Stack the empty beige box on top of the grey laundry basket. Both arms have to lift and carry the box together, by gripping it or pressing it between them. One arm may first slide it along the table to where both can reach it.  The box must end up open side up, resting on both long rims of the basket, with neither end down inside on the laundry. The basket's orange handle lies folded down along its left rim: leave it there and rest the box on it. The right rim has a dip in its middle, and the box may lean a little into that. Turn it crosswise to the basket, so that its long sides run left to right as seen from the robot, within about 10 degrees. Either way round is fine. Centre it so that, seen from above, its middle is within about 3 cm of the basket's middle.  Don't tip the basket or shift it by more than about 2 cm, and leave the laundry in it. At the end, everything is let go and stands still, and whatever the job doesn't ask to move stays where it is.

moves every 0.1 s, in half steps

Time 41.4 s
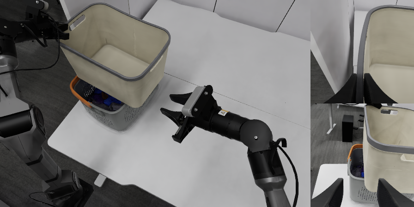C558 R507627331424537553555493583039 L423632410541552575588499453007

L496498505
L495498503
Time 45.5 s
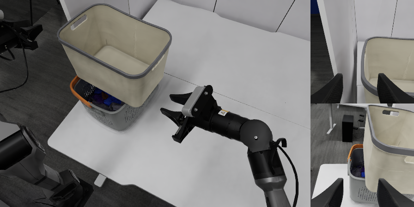C558 R507627331424537553555493583039 L411614389544526586589502454039

hold
hold
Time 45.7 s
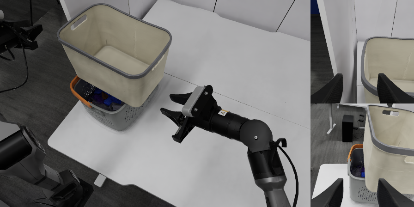C558 R507627331424537553555493583039 L411614389544526586589502454039

hold
hold
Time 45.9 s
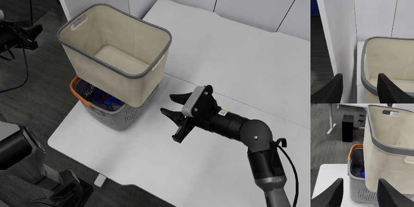C558 R507627331424537553555493583039 L411614389544526586589502454039

hold
hold
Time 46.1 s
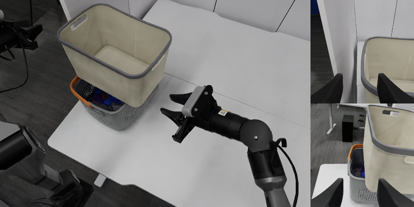C558 R507627331424537553555493583039 L411614389544526586589502454039

hold
hold
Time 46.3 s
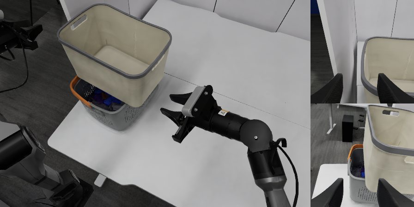C558 R507627331424537553555493583039 L411614389544526586589502454039

hold
hold
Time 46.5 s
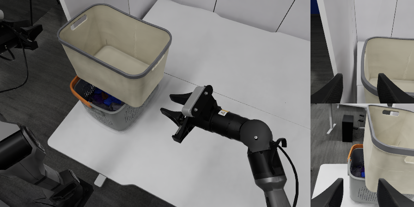C558 R507627331424537553555493583039 L411614389544526586589502454039

done
